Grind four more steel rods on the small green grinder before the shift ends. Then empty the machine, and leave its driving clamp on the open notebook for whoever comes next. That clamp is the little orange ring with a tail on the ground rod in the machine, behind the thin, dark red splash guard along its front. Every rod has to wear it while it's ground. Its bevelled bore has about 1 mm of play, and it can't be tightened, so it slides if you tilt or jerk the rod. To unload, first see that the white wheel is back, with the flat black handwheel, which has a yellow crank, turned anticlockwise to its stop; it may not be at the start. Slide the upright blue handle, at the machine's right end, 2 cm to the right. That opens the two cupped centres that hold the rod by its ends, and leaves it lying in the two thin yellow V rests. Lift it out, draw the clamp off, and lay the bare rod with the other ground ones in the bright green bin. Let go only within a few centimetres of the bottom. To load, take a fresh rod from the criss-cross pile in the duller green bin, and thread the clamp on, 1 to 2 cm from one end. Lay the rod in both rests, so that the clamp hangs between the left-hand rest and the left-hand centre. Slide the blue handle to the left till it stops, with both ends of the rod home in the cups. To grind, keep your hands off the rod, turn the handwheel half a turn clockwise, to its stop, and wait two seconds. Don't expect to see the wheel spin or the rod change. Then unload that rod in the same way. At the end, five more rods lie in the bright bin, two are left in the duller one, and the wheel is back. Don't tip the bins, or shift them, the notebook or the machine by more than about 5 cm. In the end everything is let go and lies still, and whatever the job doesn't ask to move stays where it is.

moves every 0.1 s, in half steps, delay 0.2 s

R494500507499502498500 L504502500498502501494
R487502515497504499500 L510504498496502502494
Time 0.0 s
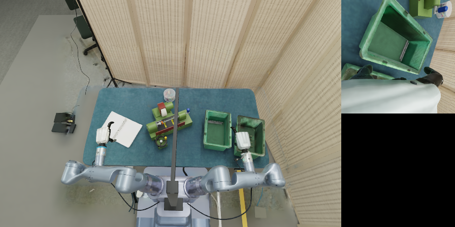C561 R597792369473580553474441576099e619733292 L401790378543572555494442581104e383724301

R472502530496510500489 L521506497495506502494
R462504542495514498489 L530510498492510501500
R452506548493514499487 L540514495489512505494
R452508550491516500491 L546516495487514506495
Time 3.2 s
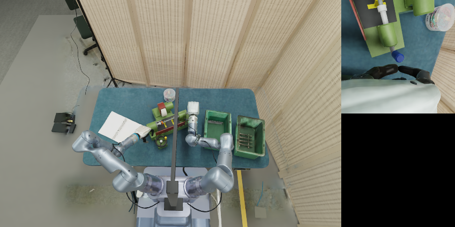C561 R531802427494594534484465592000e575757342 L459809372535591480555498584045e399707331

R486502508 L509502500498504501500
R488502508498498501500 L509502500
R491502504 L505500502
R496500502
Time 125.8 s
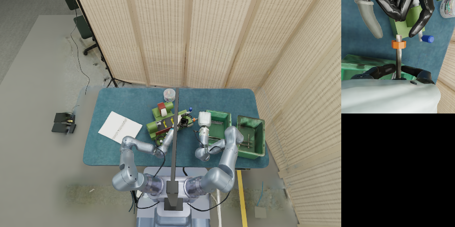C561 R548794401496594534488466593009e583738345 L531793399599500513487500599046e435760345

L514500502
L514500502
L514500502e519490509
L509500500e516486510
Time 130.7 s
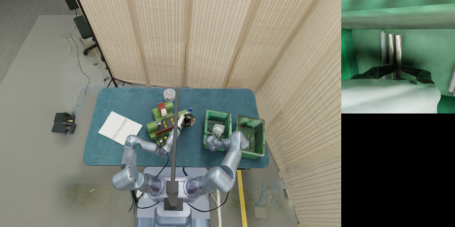C561 R582845393497597477515523596009e590743340 L536794400599500513487500599023e440759347

R498504496
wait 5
R500500500500500500517
R500500500500500500517
R500500500500500500507
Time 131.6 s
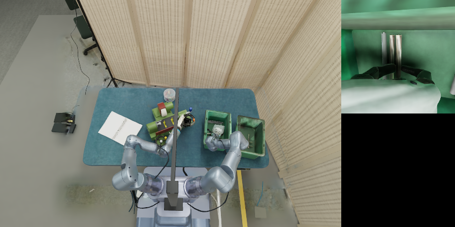C561 R581846392497597477514523596009e590744340 L536794400599500513487500599023e440759347

hold
hold
hold
R500482500
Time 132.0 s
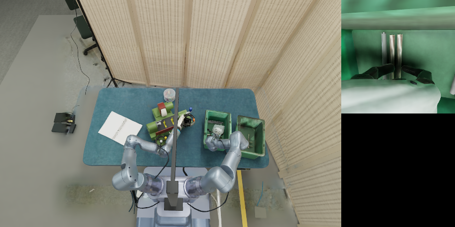C561 R581846392497597477514523596014e590743340 L536794400599500513487500599023e440759347

R500466500
R502428504
R499400503
R501384508
R500384504
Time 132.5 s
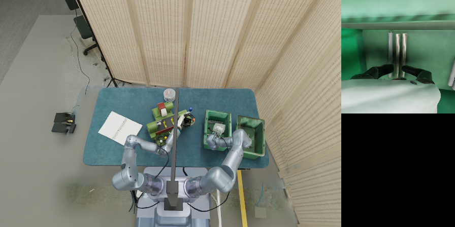C561 R581836392497597476514524596014e592735339 L536794400599500513487500599023e440759347

R505390502
R509398500
R526432495498502501500
R542462490
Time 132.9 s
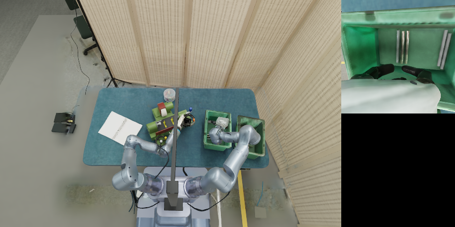C561 R582813392497597477515523596014e595716336 L536794400599500513487500599023e440759347

R558488482496500502500
R564498482494500501500
R569502482
R567500483496500502500
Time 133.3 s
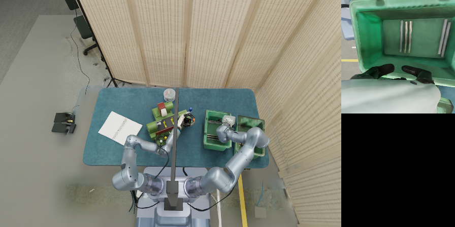C561 R592806390497597475515526596014e599706329 L536794400599500513487500599023e440759347

R569502482
R568500485496500502500
R567502483
R568500485496500502500
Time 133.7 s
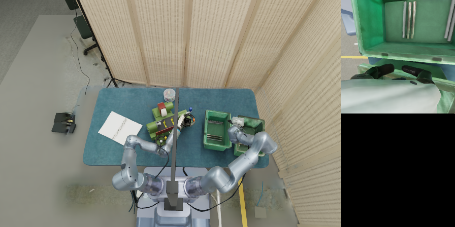C561 R606806387496596472514528595014e604703321 L536794400599500513487500599023e440759347

R569502482
R567502483496500500500
R564504482
R555502486496500502500
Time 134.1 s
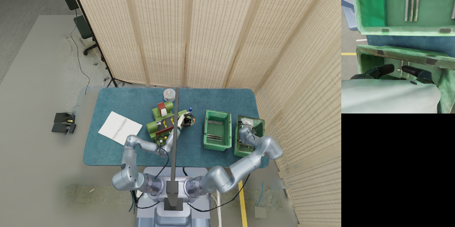C561 R621806383496595469514531594014e606702316 L536794400599500513487500599023e440759347

R540500486
R529504491
R525510493
R524510494498500501500
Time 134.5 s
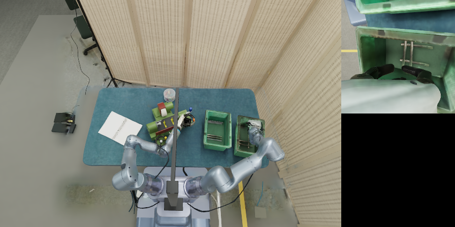C561 R631807381495594467514533593014e607701313 L536794400599500513487500599023e440759347

R516508497
R510504498
R503510497
R502514499
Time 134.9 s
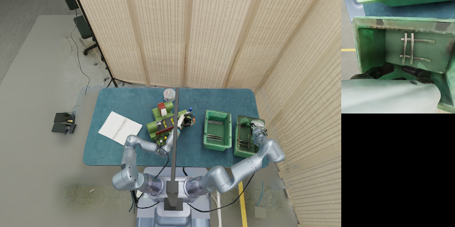C561 R636808380495594467515534593014e609703313 L536794400599500513487500599023e440759347

R500514500
R503512501
R504514500
R502510499
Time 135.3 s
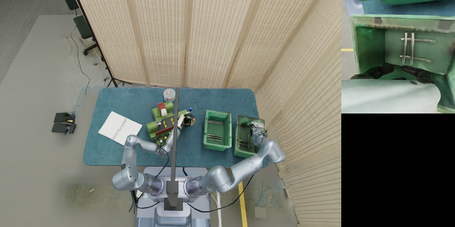C561 R636811379495594467514534593014e610705313 L536794400599500513487500599023e440759347

hold
hold
hold
hold
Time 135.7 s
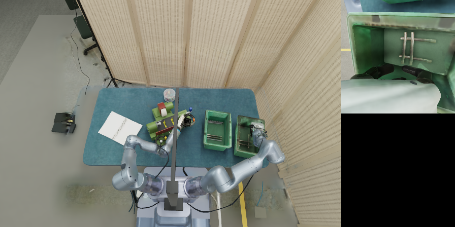C561 R637813379495594467514534593014e610707312 L536794400599500513487500599023e440759347

R500512500
R500524500
R500544500
R501556502
R499564498
R499564498
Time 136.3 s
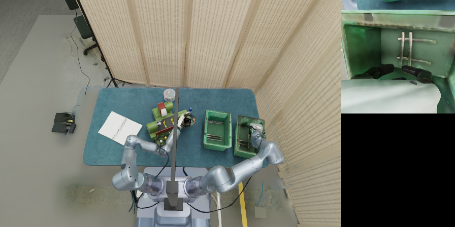C561 R637819379495594467514534593014e612713313 L536794400599500513487500599023e440759347

R499564498
R499562498
R500536500
R500532500e495526509
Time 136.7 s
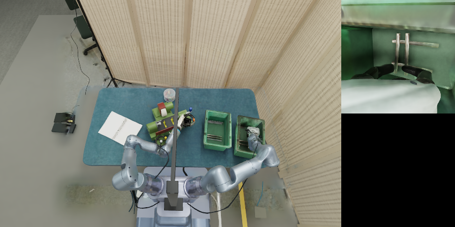C561 R637832379495594467514534593014e614725313 L536794400599500513487500599023e440759347

R502534504
R497538497
R496522500
R500516500
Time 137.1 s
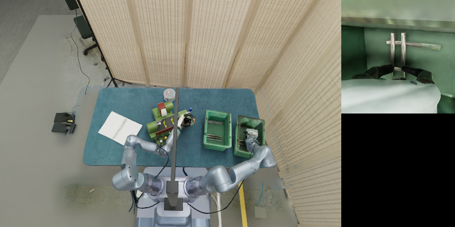C561 R637840379495594467514534593014e613733314 L536794400599500513487500599023e440759347

R501518502
R499520498
R497516499
R500510500
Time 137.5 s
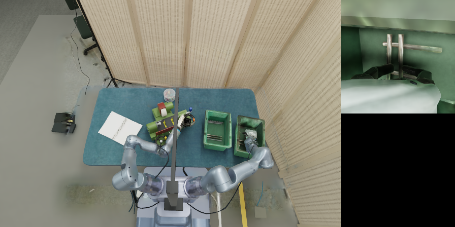C561 R637844379495594467514534593014e613737314 L536794400599500513487500599023e440759347

R500510500
R500512500
R498514501
R498508501
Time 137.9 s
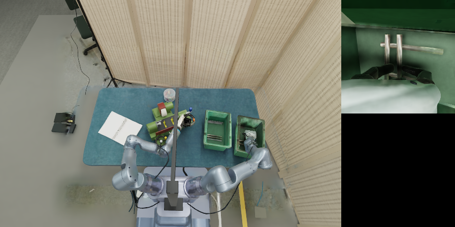C561 R637846379495594467514534593014e612739314 L536794400599500513487500599023e440759347

R500502500497500499482
R500500500497500499482
hold
R503498501
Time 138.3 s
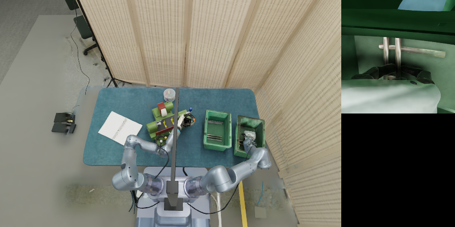C561 R637848379495594466514535593008e612741314 L536794400599500513487500599023e440759347

R503498503
R503498501
Re503504492
hold
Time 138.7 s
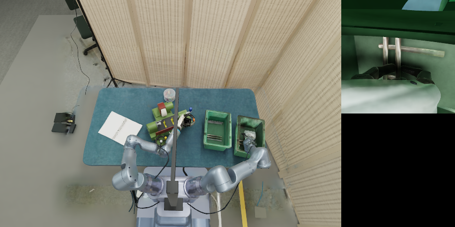C561 R637848379495594466515535593008e612741315 L536794400599500513487500599023e440759347

hold
hold
hold
hold
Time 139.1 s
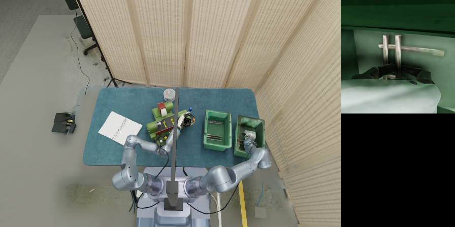C561 R637848379495594466515535593008e612741314 L536794400599500513487500599023e440759347

R500484500
R502468499
R507432501
R505406502
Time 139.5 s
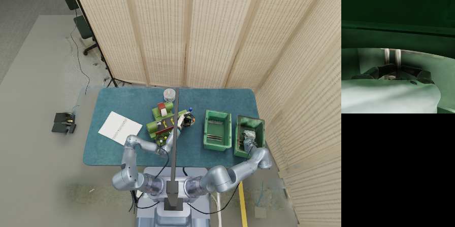C561 R636846379495594465514535593008e612738314 L536794400599500513487500599023e440759347

R507390506
R507386501
R503386503
R502390504
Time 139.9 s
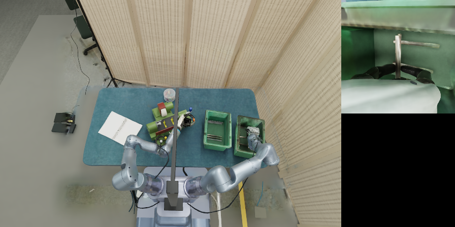C561 R636827379495594465514535593008e613720314 L536794400599500513487500599023e440759347

R486412508506498499496
R473432512511496500496
R455460516513494500496
R450476521517494499496e508500479
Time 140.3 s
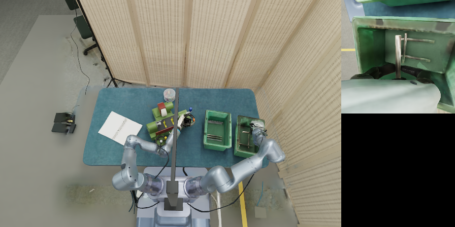C561 R634807380495595468514532594008e609703312 L536794400599500513487500599023e440759347

R442488522517492499496
R445488523517490494496
R443488524519492498496
R442490522519492498496
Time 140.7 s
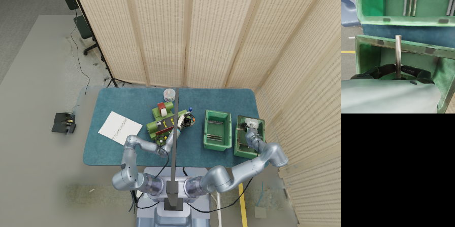C561 R623803384496598479509521597008e610703308 L536794400599500513487500599023e440759347

R443488524519492498496
R440490523519492498496
R443488524519494498496
R440490523518494501496
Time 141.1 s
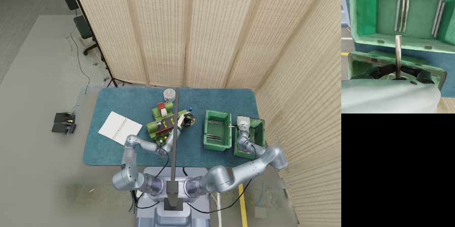C561 R610801389497600493504508600008e613709307 L536794400599500513487500599023e440759347

R439488525520492500496
R436488524519492498496
R436488524519494498496e496546530
R436488524520494500496
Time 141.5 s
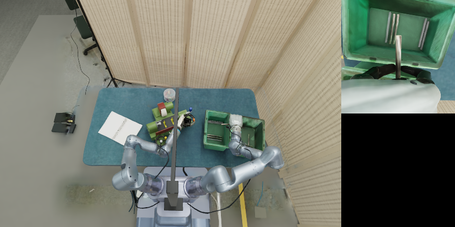C561 R599799393497600504500496600008e614717309 L536794400599500513487500599023e440759347

R438490524517492499496
R438490524517492499496
R438490524520492500496
R437490522520492500496
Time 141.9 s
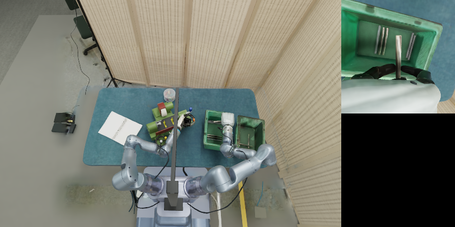C561 R584797398497598519494481598008e613729315 L536794400599500513487500599023e440759347

R438490519517494499496
R439492517513496499496
R463496510508498499496
R470496502
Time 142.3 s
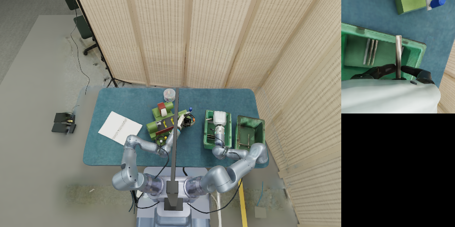C561 R571795402496595531489469594008e609740321 L536794400599500513487500599023e440759347

R471498500
R464498499
R473498499503500501496
R485498500
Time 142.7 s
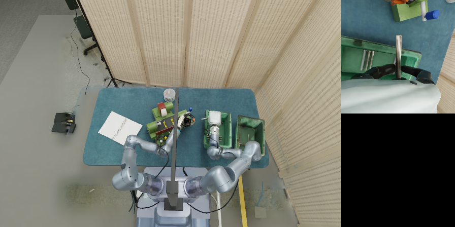C561 R564795403496594533488467594009e604745325 L536794400599500513487500599023e440759347

R489500500
R489498500
R487498500
R487500500
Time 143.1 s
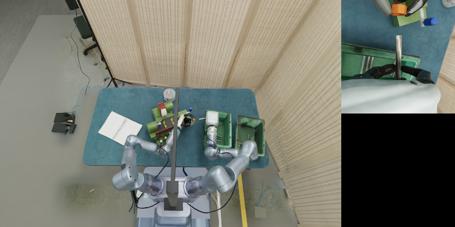C561 R560795402496594534489466593009e602748327 L536794400599500513487500599023e440759347

R486500498
R487500500
R494498501
hold
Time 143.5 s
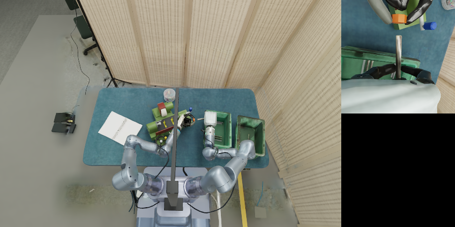C561 R557795402496594534488466593009e600750328 L536794400599500513487500599023e440759347

hold
hold
hold
R496500500
R490500498
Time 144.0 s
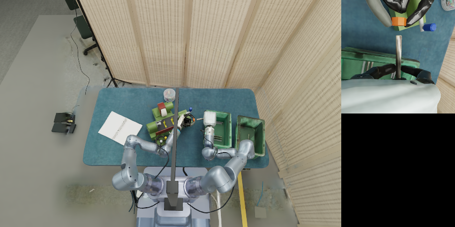C561 R556795402496594534488466593009e599750329 L536794400599500513487500599023e440759347

R486500498
R484498499
R488500499
R488500499
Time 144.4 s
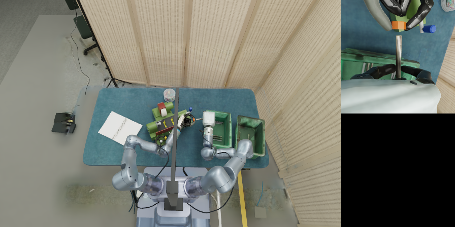C561 R555794402496594534488466593009e598751330 L536794400599500513487500599023e440759347

R488500499
R486500498
R486500498
R491500500
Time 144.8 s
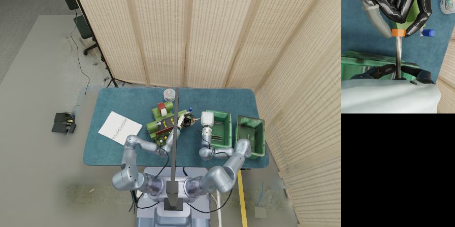C561 R552794401496594534488466593009e596752331 L536794400599500513487500599023e440759347

R491500500
R488500499
R488500499
R489500500
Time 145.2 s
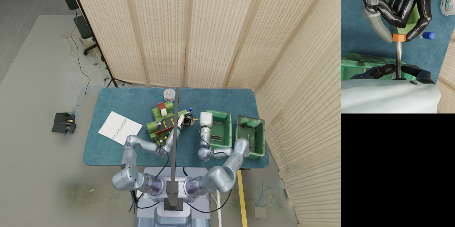C561 R550794401496594534488466593009e594753332 L536794400599500513487500599023e440759347

R489500500
R491500500
hold
hold
